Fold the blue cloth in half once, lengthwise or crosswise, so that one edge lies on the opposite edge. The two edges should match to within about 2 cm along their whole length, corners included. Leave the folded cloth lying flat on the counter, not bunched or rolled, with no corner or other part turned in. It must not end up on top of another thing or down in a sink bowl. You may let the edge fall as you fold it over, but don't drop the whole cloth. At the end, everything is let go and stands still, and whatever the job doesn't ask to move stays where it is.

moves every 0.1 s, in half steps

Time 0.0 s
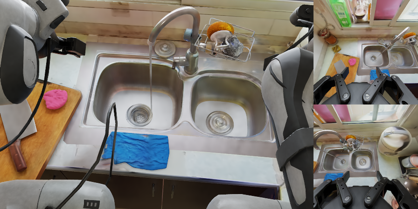C560 R578648351502589545599503488088e547599206 L444645365506588547599499489089e445600214

R478516498498500500491 L492490501
R455532497494502501491 L486482501
R433548495492502501483 L474466503
R419556494490502501490 L464454504
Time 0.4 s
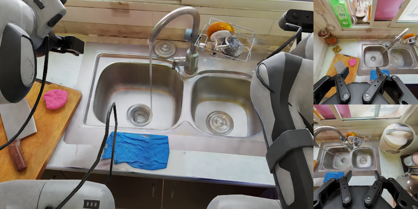C560 R572653351502591542599503488073e547599206 L443643366507587549599498489089e445600214

R415558495490502501492 L456446503
R437540496494504503500 L464458500
R439538498496504502490 L460456500
R436542499494504503490 L456452501494502503500
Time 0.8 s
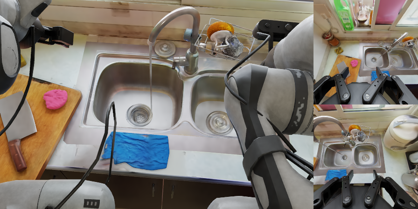C560 R562660350502593537599502487063e548598206 L438636366507586550599498489089e445599214

R425550498492504503492 L450444499494502503500
R440540500494504503500 L458456498494500503500
R440542502494504503490 L458458500494500503500
R434546503494504503490 L460458500492500503500
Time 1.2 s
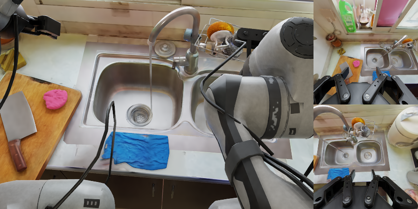C560 R553666349502594534599502486053e549597207 L433630367508586550599497490089e444597216

R424554502492504503493 L456454501492502503500
R440542502494502503500 L462462500492502503500
R438544500492502503490 L468470499494502505500
R434546501492504503490 L472476499494500505500
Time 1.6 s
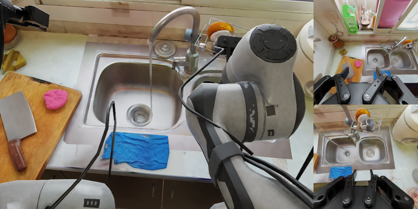C560 R544673348502595530599502486043e551594210 L429625367507586550599498489089e444595218

R424554500490504503492 L476478496494500503500
R440542500492504501500 L479482494494500503500
R438546500492504501490 L481486494494502503500
R432548501490504503490 L485492493494502503500
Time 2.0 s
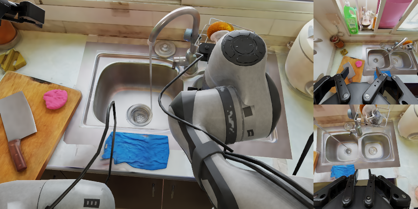C560 R535680347503596526599502484033e552590214 L428623368507586550599498490089e444595219

R420554500490504503493 L487494493494502503500
R436542503490502503500 L489496495494502503500
R434544503490502503500 L489496495494502503500
R428544503490504503500 L492496497
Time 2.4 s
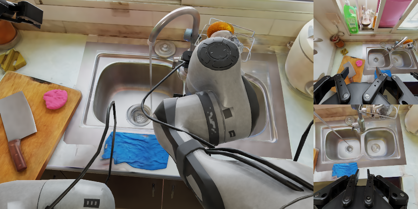C560 R527687346502597522599501484029e552585221 L427622367507587548599498489089e444594219

R416550503488504503500 L494496499
R430540503490504503500
R426542504490504503500
R422546504488504505500e470464583
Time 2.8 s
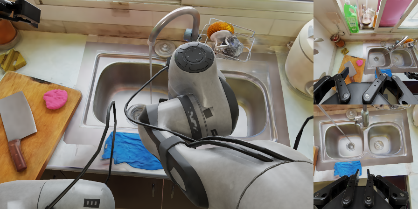C560 R518693346503598519599501483029e550580230 L426622367507588547599499489089e444593220

R412552503488504505500
R430540503490504503500
R432544505488504503500
R428546507488506503500
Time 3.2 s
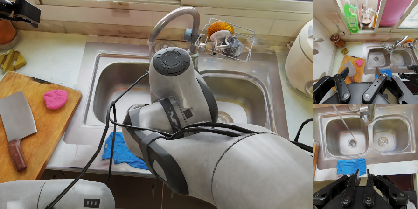C560 R508700344502599514598500482029e546576240 L426622367507588547599499489089e444593220

R418554506488506503500
R432542507490506503500
R430546505488504503500
R428548507488504503500
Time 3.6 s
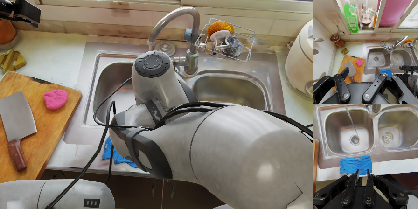C560 R499706344501600510598500481029e543574251 L426622367507588547599499489089e444593220

R420554508488504503500
R437544509490504503500
R432546507488504503500
R428550507488504503500
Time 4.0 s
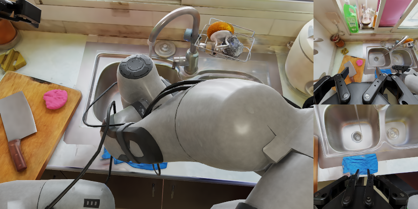C560 R490713343501600506598500480029e541573264 L426622367507588547599498489089e443593220

R416556505488504503500
R430544505490504503500
R426546504490504505500
R424550506492504505500
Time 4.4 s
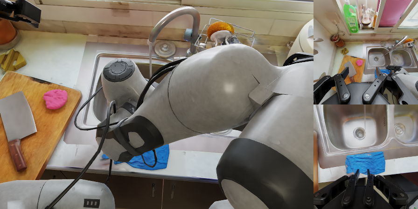C560 R481720343502600503598499480029e540574280 L426622367507588547599498489089e443593220

R418552504494504505500
R430544501494504505500
R434542499494502505500
R444536502
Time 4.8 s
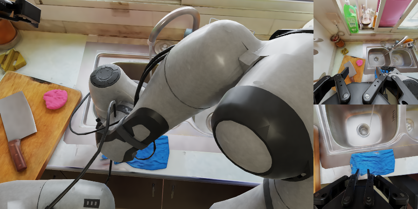C560 R472726342500600501598500479029e540578293 L426622367507588547599498489089e443594220

R450532505
R456528505
R462524506
R469518507
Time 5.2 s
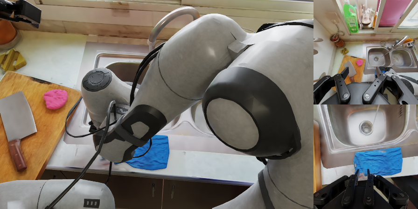C560 R467730342500600500598500479029e539581300 L426622367507588547599498488089e443594220

R473516509
R477514508
R477514508
R479514506
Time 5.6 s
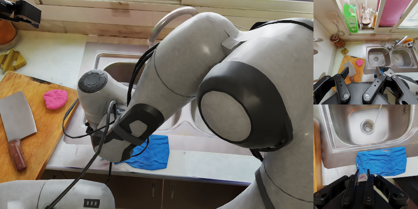C560 R464732342500600500598500479029e537583303 L426622367507588547599498488089e443594220

R483510508
R487508507
R491504509
R493502509
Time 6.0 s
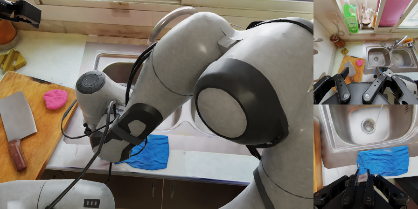C560 R463733341500600499598500479029e537584305 L426622367507588547599498488089e443594220

R495502509
R495502509
R495502507
R496502504
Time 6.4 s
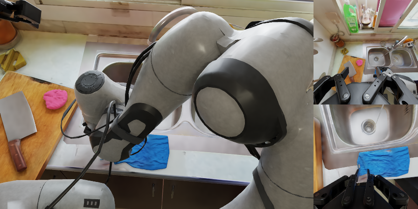C560 R462733342500600500598500479029e536584305 L426622367507588547599498488089e443594220

hold
hold
hold
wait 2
R484506504
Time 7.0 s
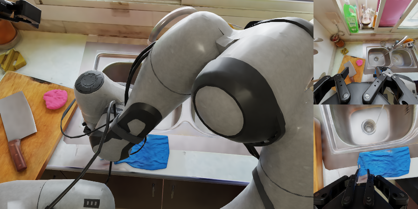C560 R462733343500600500598500479029e536584306 L426622367507588547599498489089e443594220

R473514507500498500500
R465518510
R471518507498496498500
R481522506
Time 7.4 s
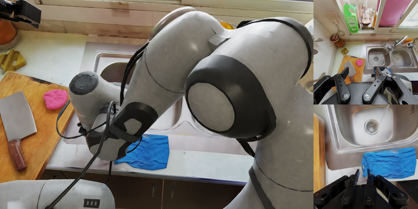C560 R458735344499600501598501480029e534587308 L426622367507588547599498489089e443594220

R492524503
R500524502
R502522500
R502516500
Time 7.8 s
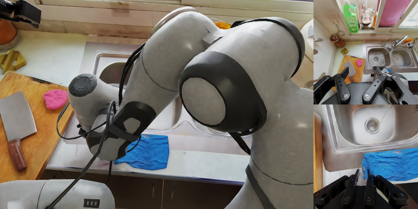C560 R457738344500600500598500481029e532589311 L426622367507588547599498489089e443594220

R500514502
R498514502
R498512502
R496508500
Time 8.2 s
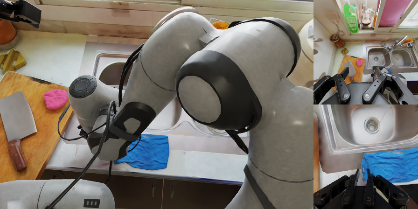C560 R458740344501600500598499481029e532590312 L426622367507588547599498489089e443594220

R496504500
R496500500
R496500500500500502495
R498500500500500502495
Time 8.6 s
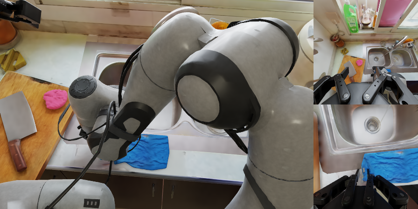C560 R457741344500600500598500481026e531590312 L426622367507588547599498489089e443594220

R500500500500500502494
hold
hold
hold
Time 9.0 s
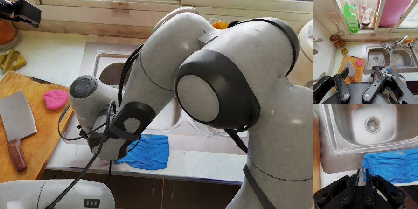C560 R457741344500600500598500480022e531590313 L426622367507588547599498489089e443594220

R502502498500500500495
R502502498500500500495
R502502498500500500479
R502502498500500500483
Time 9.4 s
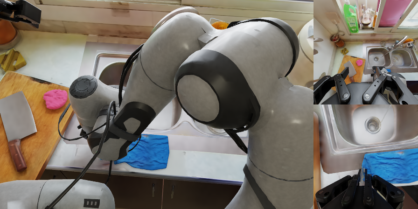C560 R457741344500600500598500481012e531590313 L426622367507588547599498489089e443594220

R502502498500500500486
R504502498500500498491
R504502498500500498491
R504500498500500498491
R502500498
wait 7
R506466499500496500491
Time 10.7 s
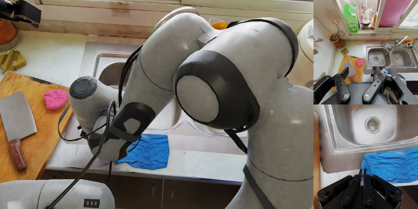C560 R457741344500600500598500481009e532590312 L426622367507588547599498489089e443594220

R508430499500490500491
R528394497500488500491
R548364499502486500491
R586356499504486500491
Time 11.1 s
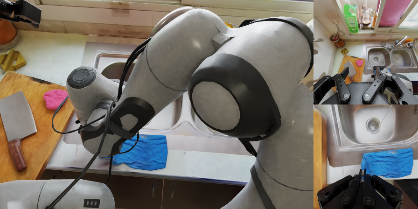C560 R458730343499600497599501485009e536585305 L426622367507588547599498489089e443594220

R616362496508484499491
R602402498510488497491
R606430497512488495491
R604450495512490495491
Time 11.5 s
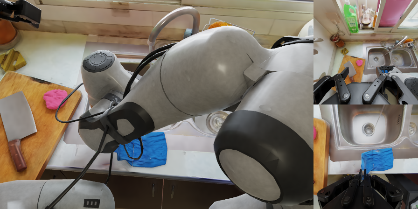C560 R470716341499600497599501489009e540575284 L426622367507588547599498489089e443594220

R608456495508490497491
R589464501508492497491
R591472505508492499491
R593482503508490499491
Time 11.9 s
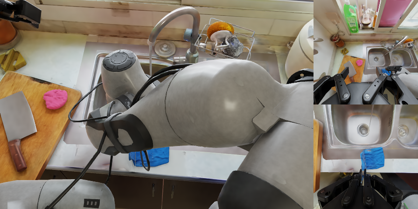C560 R483714340500600497600500493009e540573270 L426622367507588547599498489089e443594220

R600490498506490499491
R576490500506492499491
R574502498506492501491
R572516499506490501491
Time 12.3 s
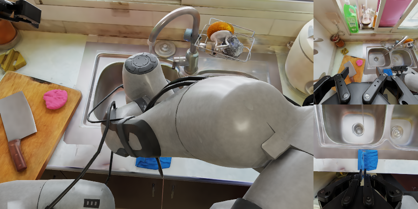C560 R495715338501600497600499496009e541573263 L426622367507588547599498489089e443594220

R580528500506490503491
R563522504508492503491
R561530506508492503491
R561536506508490503491
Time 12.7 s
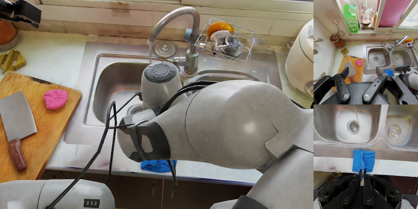C560 R505720336502600497600498499009e542573263 L426622367507588547599498489089e443594220

R565544507508490503491
R563550508506492503491
R555552510505496506492
R544548514502496504491
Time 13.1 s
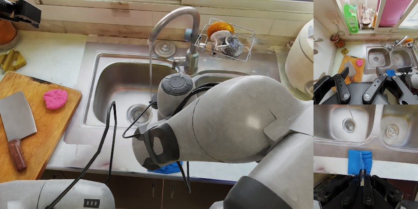C560 R514727335502600499600498501009e542573267 L426622367507588547599498489089e443594220

R536540514502496504491
R519532512502496504492
R513528511502496504492
R512524515504496504492
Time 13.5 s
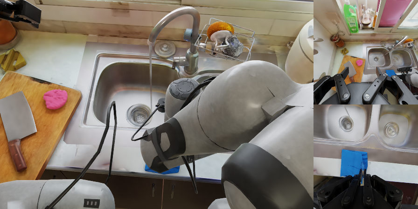C560 R517731335501600498600499501009e543573273 L426622367507588547599498489089e443594220

R512522515504496504492
R511522513
R511522513
R511522511
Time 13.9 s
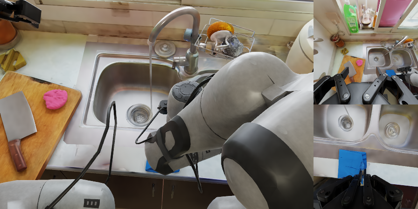C560 R519734335501600499600499503009e544573278 L426622367507588547599498489089e443594220

R511522511
R507516509
R505510510
R503506510
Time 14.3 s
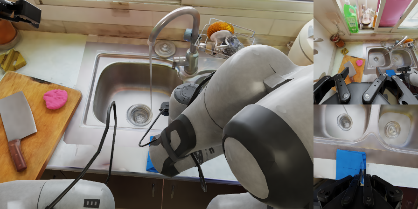C560 R519736335501600499600499503009e545574282 L426622367507588547599498489089e443594220

R503502512
R503502512
R503502512
R501502510
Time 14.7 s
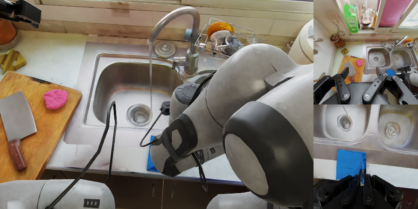C560 R520736336500600500600500503009e545574282 L426622367507588547599498489089e443594220

R501500506
hold
hold
hold
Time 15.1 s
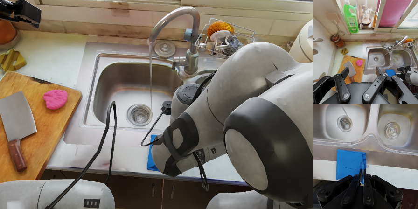C560 R520736336500600500600500503009e545574283 L426622367507588547599498489089e443594220

hold
hold
hold
hold
R500496502500500500521
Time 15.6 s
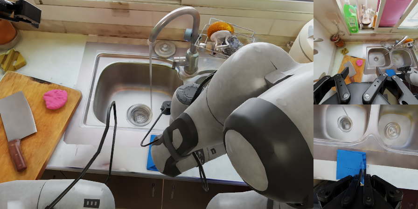C560 R520736336500600500600500502009e545574283 L426622367507588547599498489089e443594220

R500494502500500500521
R500482502500500500540
R500470502500498498532
R495436494502498498540
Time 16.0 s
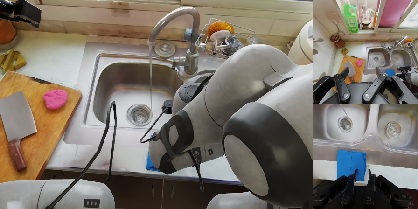C560 R520736336498600500600502501041e544574279 L426622367507588547599498489089e443594220

R490402485502496496540
R488366479502496496540
R488338477504496496534
R494368484506498497525
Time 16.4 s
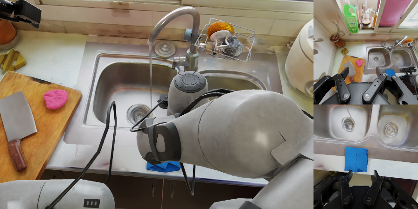C560 R517721333499600498600501502078e543573257 L426622367507588547599498489089e443594220

R499410490508498499516
R505452491504498500506
R509482487
R509494487
